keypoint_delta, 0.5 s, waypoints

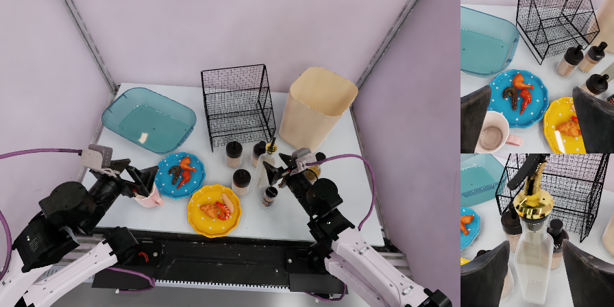R 150 648 368, -49 -2 87, 87 0 49, 55. L -222 559 298, 36 13 92, 92 -19 -33, 86. Camera 864, 2 86 51, 100 -2 0

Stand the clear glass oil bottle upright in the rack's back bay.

R490494515505486502497487497 L500500500
